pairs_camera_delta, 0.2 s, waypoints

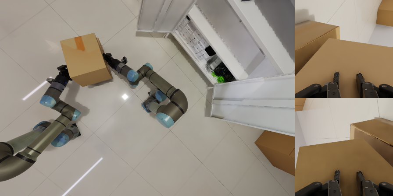R -331 -320 908, -77 -56 31, 0 48 88, 30. L -565 -236 865, 14 -87 47, 0 -48 -88, 31. Camera 1308, 18 1 -98

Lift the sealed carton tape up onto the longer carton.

R: position x=-12 y=-18 z=+10 rotation rx=+5.7 ry=-2.4 rz=+0.5 grip=+1 | L: position x=-4 y=-22 z=+11 rotation rx=+5.7 ry=-1.7 rz=+1.4 grip=-1
